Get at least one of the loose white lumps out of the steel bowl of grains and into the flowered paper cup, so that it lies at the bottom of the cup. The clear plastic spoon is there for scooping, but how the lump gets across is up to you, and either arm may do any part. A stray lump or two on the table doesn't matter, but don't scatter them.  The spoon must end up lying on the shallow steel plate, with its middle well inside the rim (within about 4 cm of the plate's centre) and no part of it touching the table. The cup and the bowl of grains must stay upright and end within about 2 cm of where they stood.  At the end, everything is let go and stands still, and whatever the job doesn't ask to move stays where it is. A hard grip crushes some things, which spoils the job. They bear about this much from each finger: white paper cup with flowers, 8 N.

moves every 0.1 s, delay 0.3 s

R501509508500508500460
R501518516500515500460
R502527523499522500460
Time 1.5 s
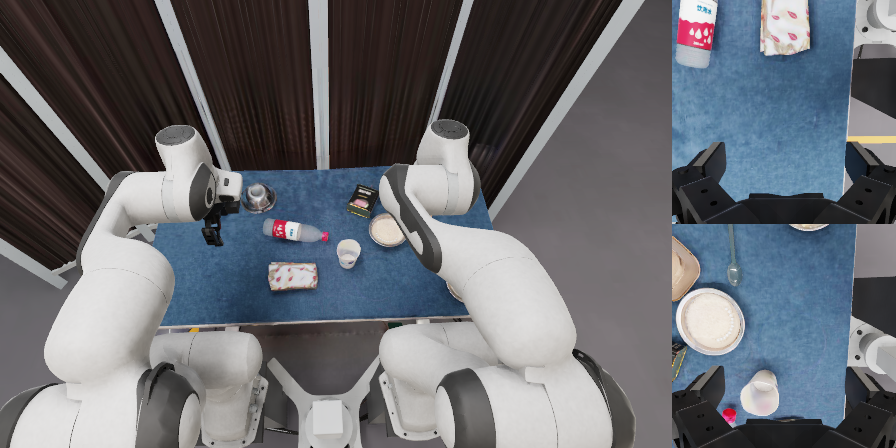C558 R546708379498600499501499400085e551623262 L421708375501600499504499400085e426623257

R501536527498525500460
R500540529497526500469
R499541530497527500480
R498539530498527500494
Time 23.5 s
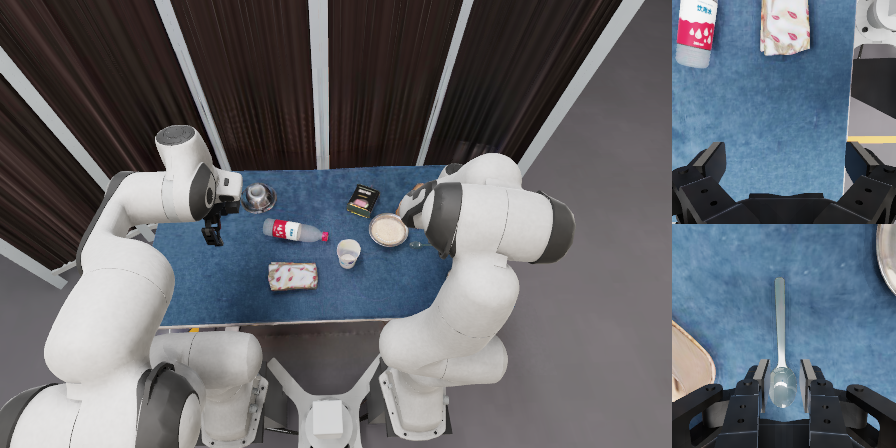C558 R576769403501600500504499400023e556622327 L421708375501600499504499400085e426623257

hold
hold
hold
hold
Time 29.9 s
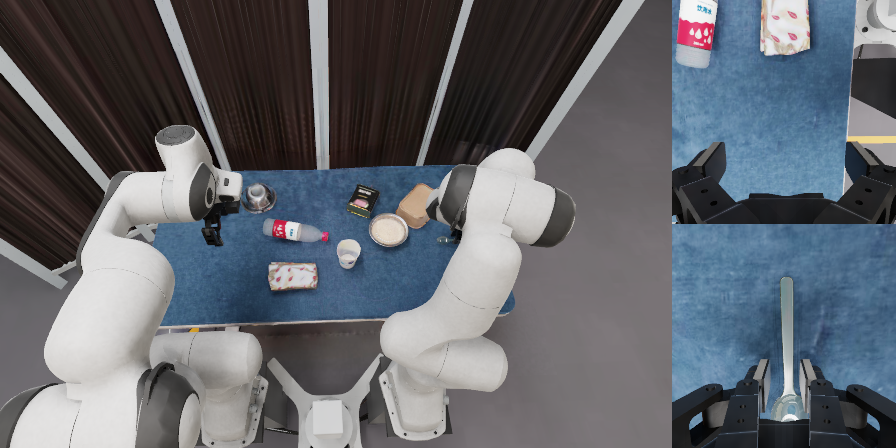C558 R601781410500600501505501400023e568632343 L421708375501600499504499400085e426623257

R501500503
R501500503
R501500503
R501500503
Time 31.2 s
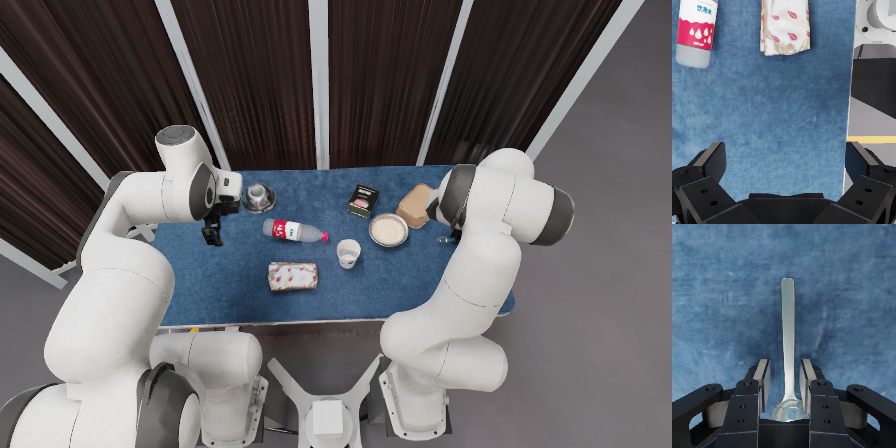C558 R601783410500600500505500400023e568633344 L421708375501600499504499400085e426623257

R499500501500500500477
R499500501500500500478
R498499502500500500493
R498499501500500500493
R498499501500500500493
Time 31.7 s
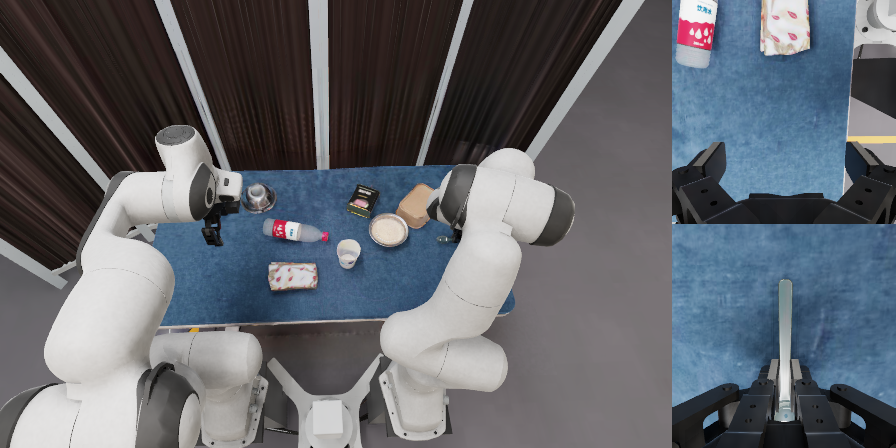C558 R601783410500600500505500400007e568633344 L421708375501600499504499400085e426623257

R498499501
R498499501
R498499501
R498499501
R498478501
R498457501500500499493
R498437497500500498493
R497422491
R498423476500500496493
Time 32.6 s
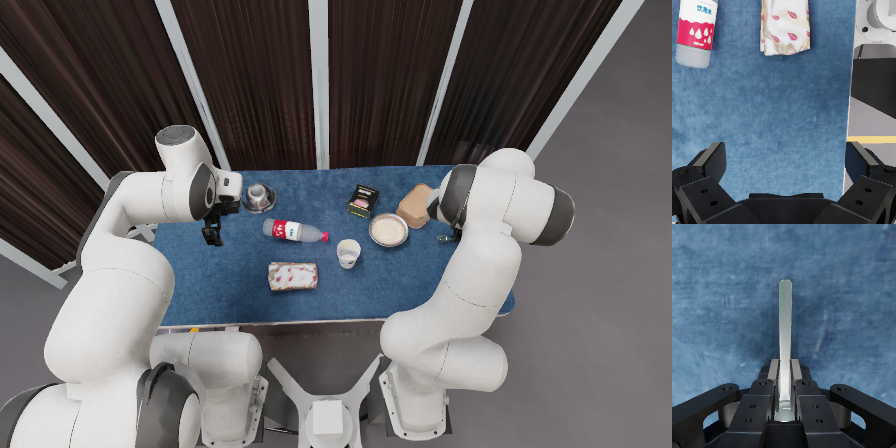C558 R601781411500600500505500400007e567631342 L421708375501600499504499400085e426623257

R499431461499501495493
R499452445499501495493
R498470435498502496493
R497482436498502496493
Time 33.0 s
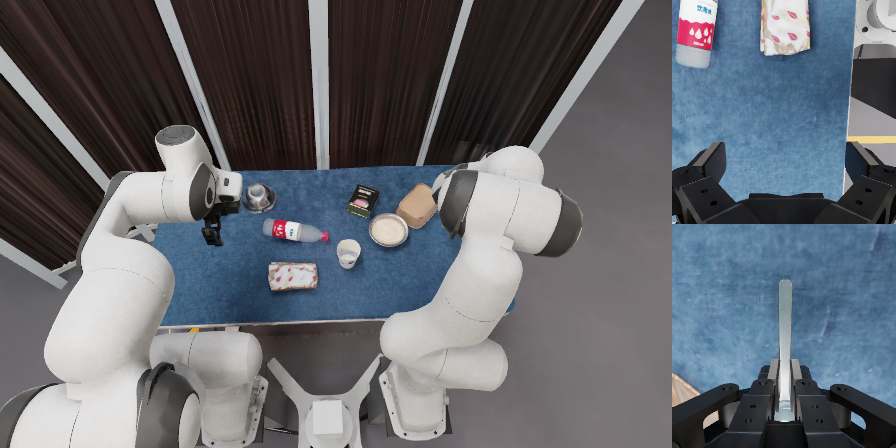C558 R602762412501600502507502400007e564625332 L421708375501600499504499400085e426623257

R497489436499502497493
R498491437500502496493
R499491437500502496493
R498491450501501497493
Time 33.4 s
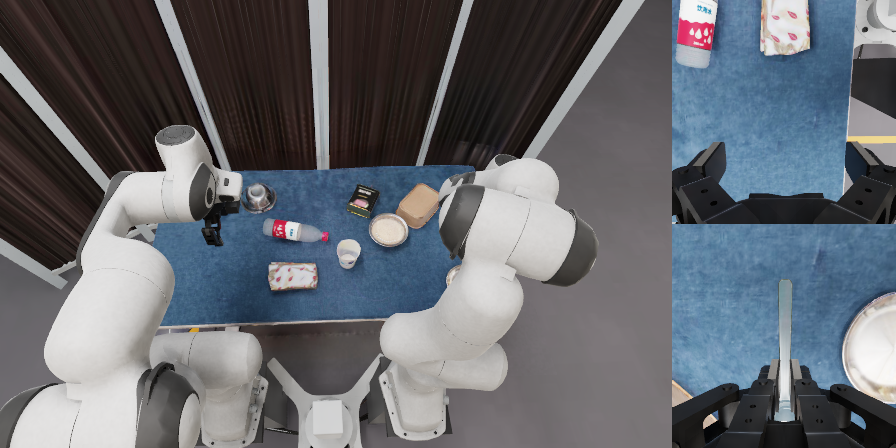C558 R604757398503600500507500400007e561619319 L421708375501600499504499400085e426623257

R497494451501501497493
R497498451502501496493
R497500452501500496493
R497511452501501496493
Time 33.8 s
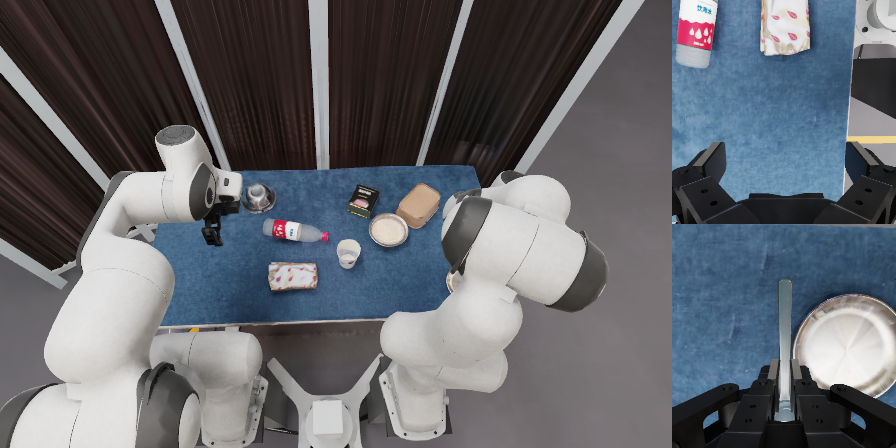C558 R606757385505600500505499400007e560617311 L421708375501600499504499400085e426623257

R496520456501501496493
R494518466501501497493
R493526475
R493530484501501498493
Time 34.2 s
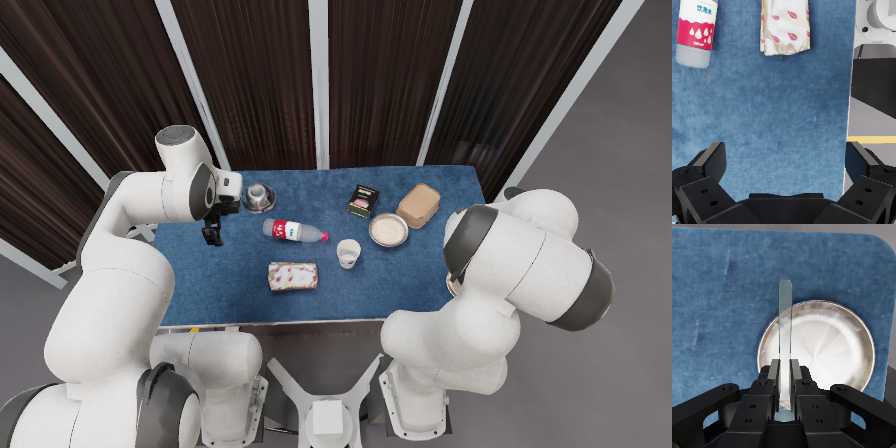C558 R608760374508600500506500400007e559616307 L421708375501600499504499400085e426623257

R495534488
R496534489
R496525490
R496520492
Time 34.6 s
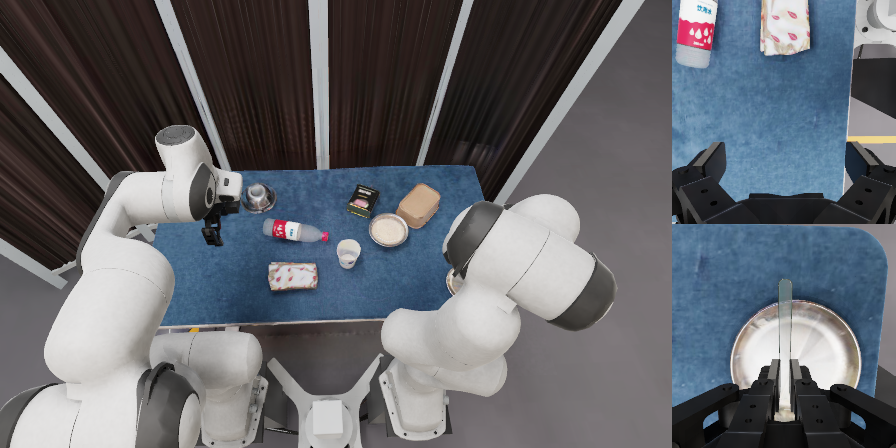C558 R607768370509600502507501400007e562618311 L421708375501600499504499400085e426623257

R497515494
R498512496
R499511496
R499510496
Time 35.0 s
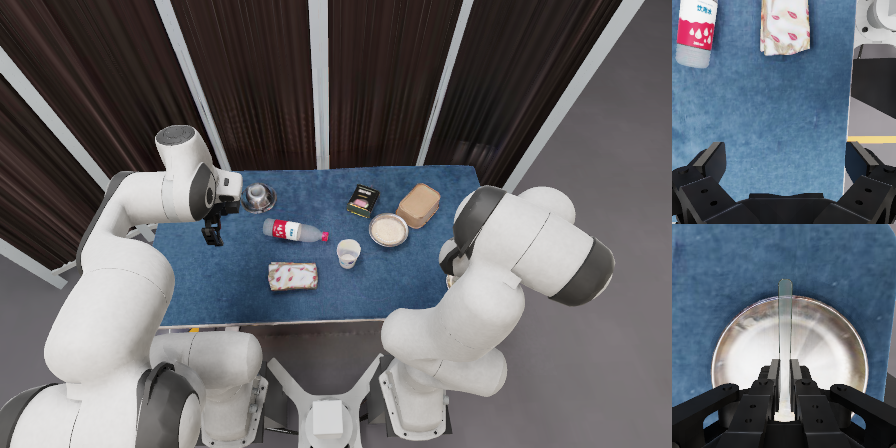C558 R607775368509600501507501400007e566620318 L421708375501600499504499400085e426623257

R499510496
R498510496
R498510496
R497507497
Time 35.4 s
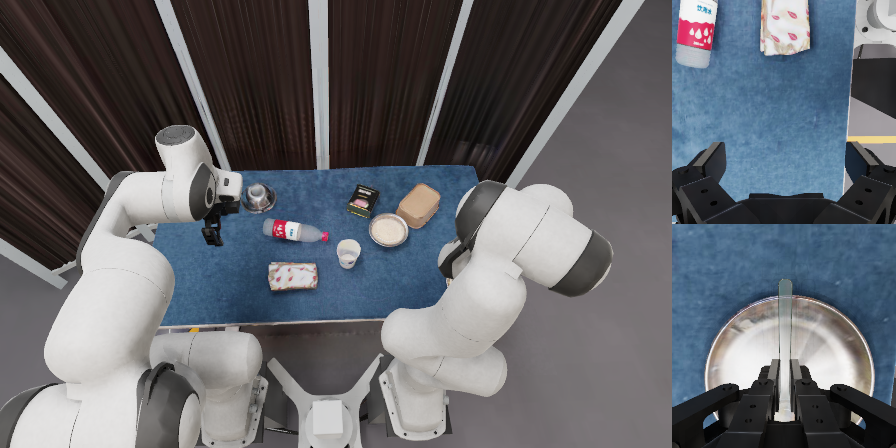C558 R607778368509600501507501400007e567621322 L421708375501600499504499400085e426623257

R497504497
R497501497
R497499497
R496499497
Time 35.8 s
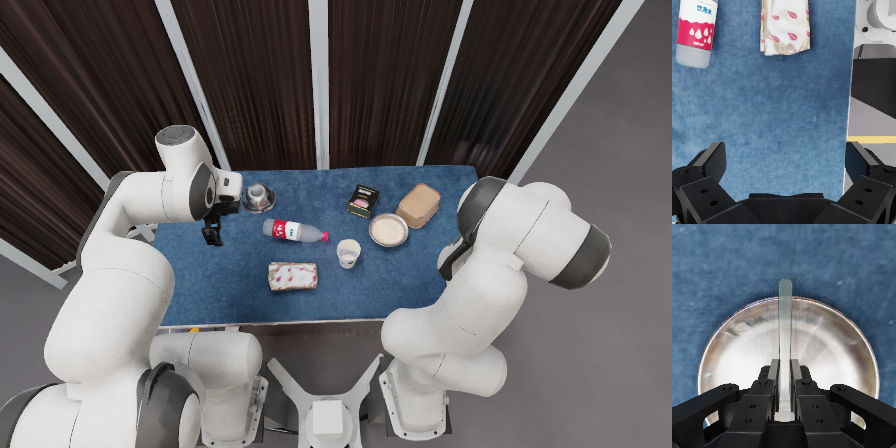C558 R607780368509600501506500400007e569623324 L421708375501600499504499400085e426623257

R496499497
R496499497
R496499497
R496499497
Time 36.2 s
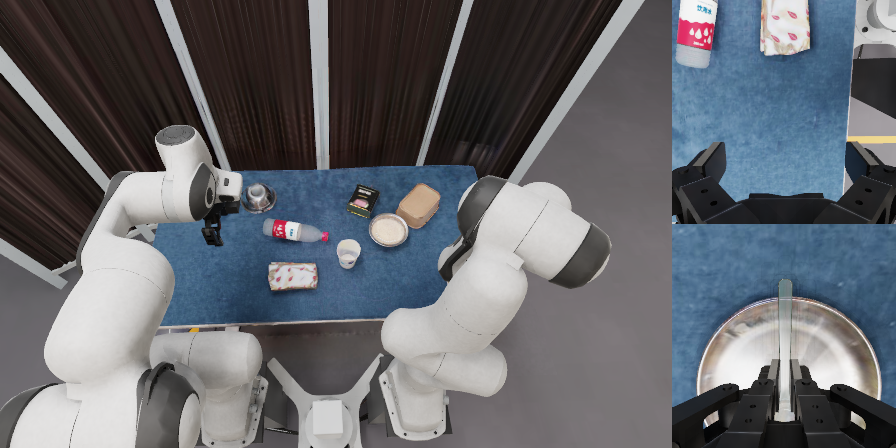C558 R607780368510600501506501400007e569623325 L421708375501600499504499400085e426623257

R496499497
R495499497
R495499498
R496499498
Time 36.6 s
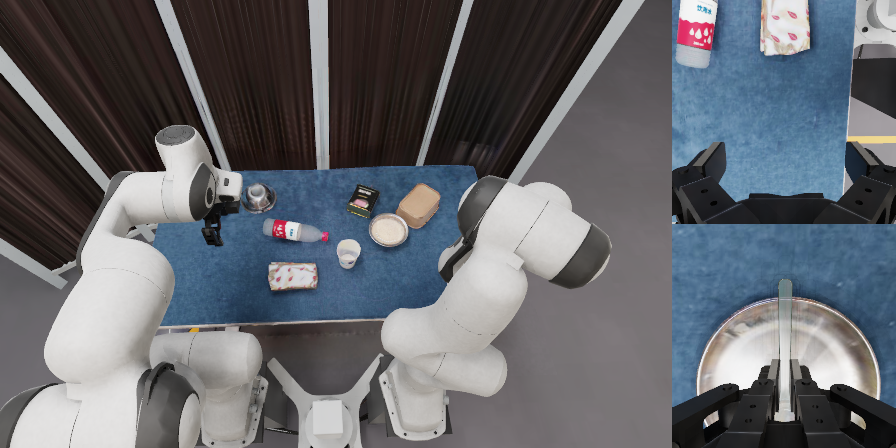C558 R607780368510599501506500400007e569623325 L421708375501600499504499400085e426623257

R496499498
R496499498
R496499498500500499516
R496499498500500499516
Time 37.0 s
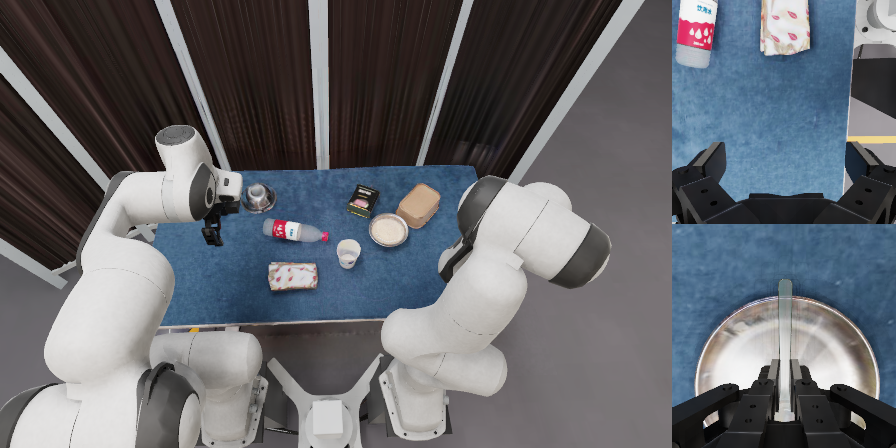C558 R607781368510599501505501400007e569623325 L421708375501600499504499400085e426623257

R496499499500500500516
R497499500500500500506
R498499500
R498498500
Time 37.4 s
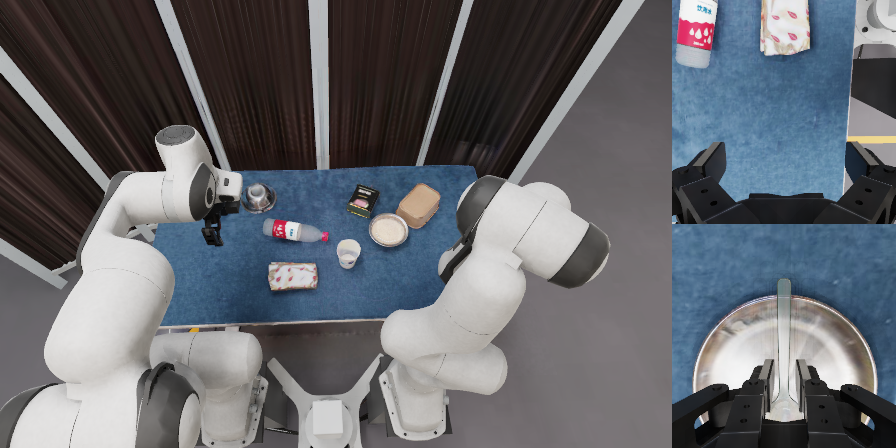C558 R607781367511599501505500400023e569623324 L421708375501600499504499400085e426623257

R498499500
R499499500
R499499500
R499499500
R499499500
R499481500
R499464500
R498447500
R498434500
R496428500
R493428498502498501500
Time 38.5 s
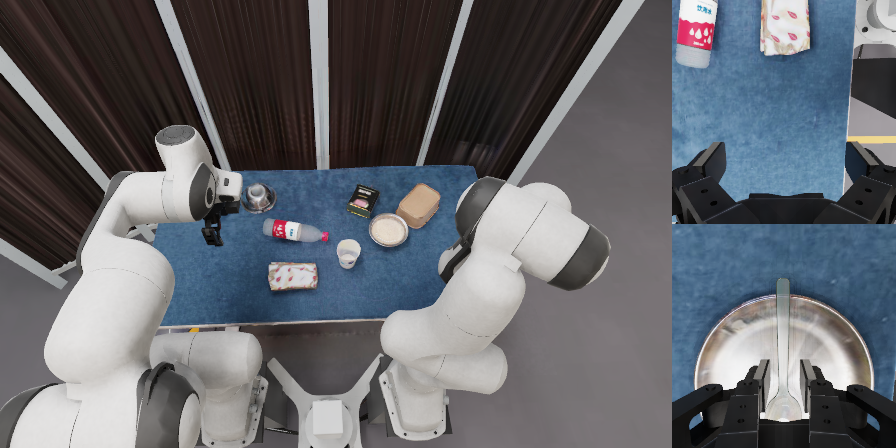C558 R607777368511599499504499400023e566621319 L421708375501600499504499400085e426623257

R490448496502498502500
R488468496502498502500
R488486496501498503500
R489496496500498503500
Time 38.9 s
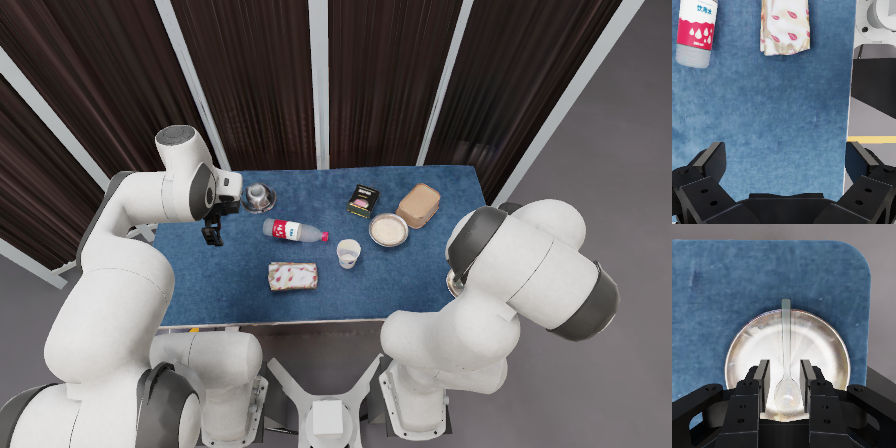C558 R609758369513599500503499400023e559616302 L421708375501600499504499400085e426623257

R491499497500498503500
R493498498500498503500
R494498499500498503500
R494497499500498503500
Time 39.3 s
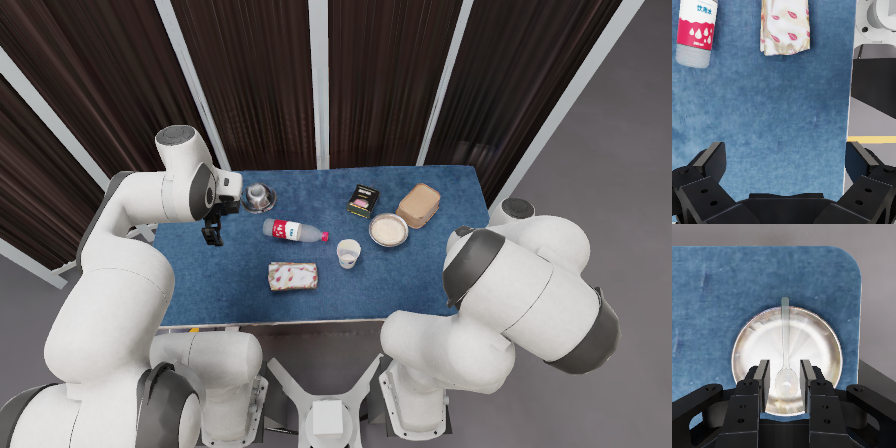C558 R608755368513599501503501400023e556615294 L421708375501600499504499400085e426623257

R494497499500498503500
R494497499500498503500
R494497499500498503500
R494497499500498503500
R494497500500498502500
R495497500
R496497501
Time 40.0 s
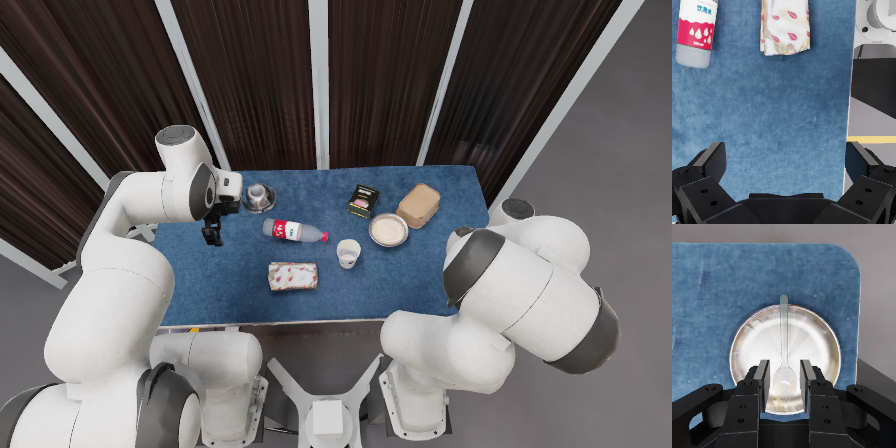C558 R608755367512599501504500400023e556615294 L421708375501600499504499400085e426623257

R497497500
R497497500
R497497500
R497497500
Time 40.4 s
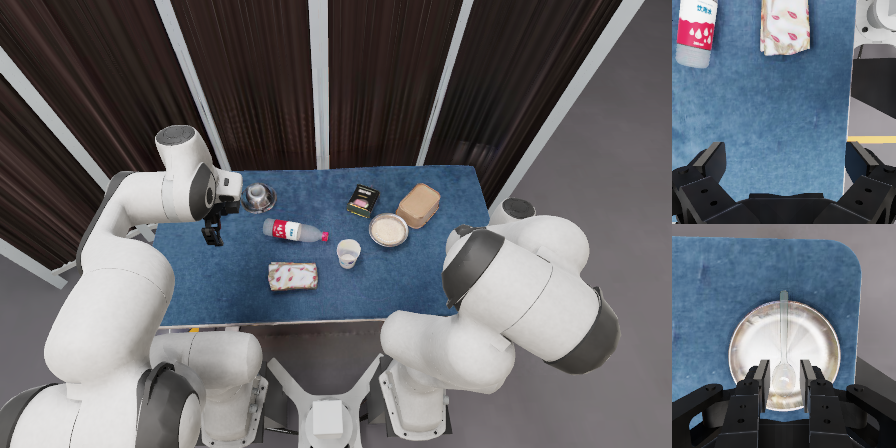C558 R607755368511599501505500400023e556615294 L421708375501600499504499400085e426623257

R497497500
R498497500
R499498499
hold
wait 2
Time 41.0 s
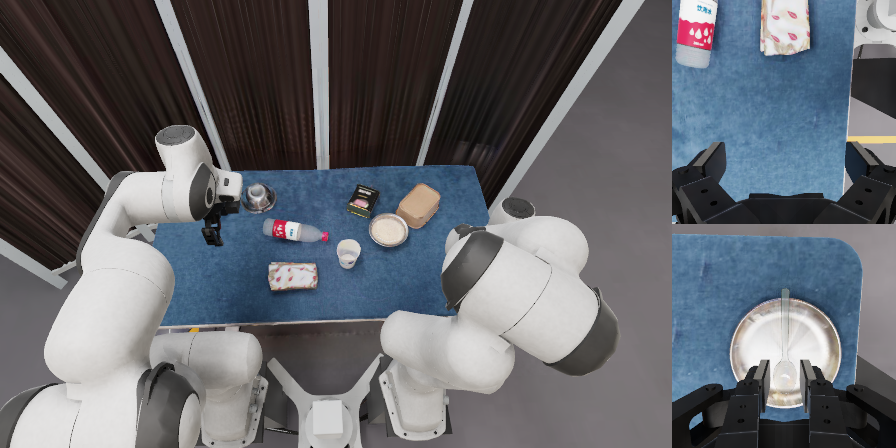C558 R606755368511599501505500400023e555615294 L421708375501600499504499400085e426623257

hold
hold
hold
hold
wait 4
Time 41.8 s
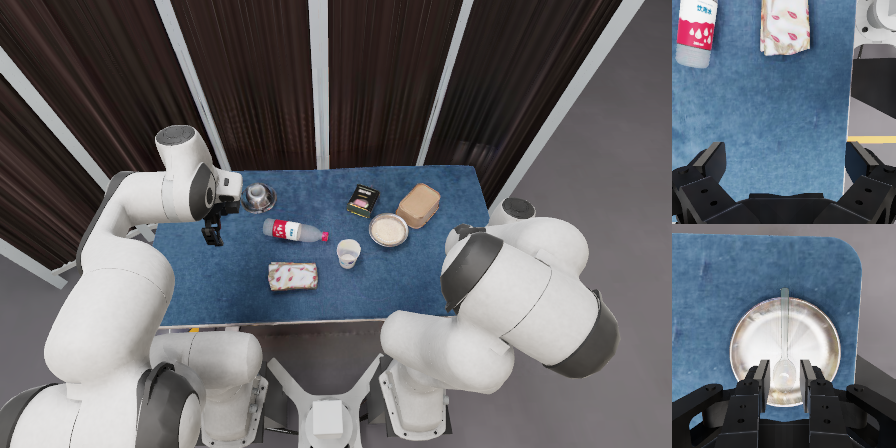C558 R606755367511599501505500400023e555615293 L421708375501600499504499400085e426623257

hold
hold
hold
hold
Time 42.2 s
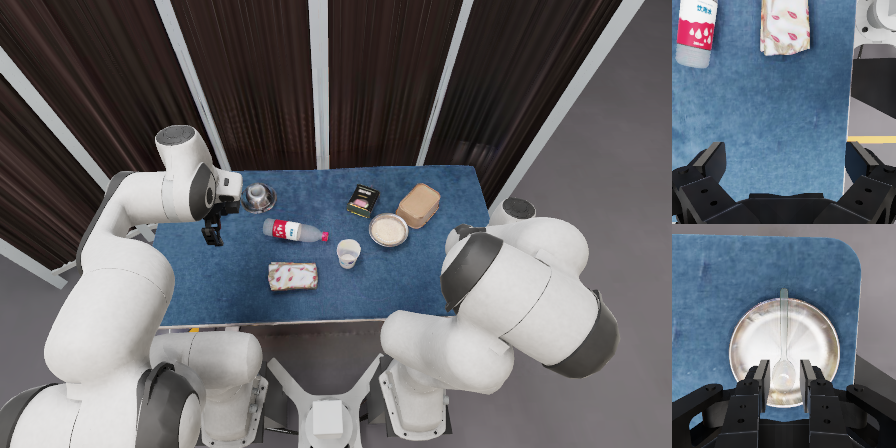C558 R606755367511599501505500400023e555615293 L421708375501600499504499400085e426623257

done
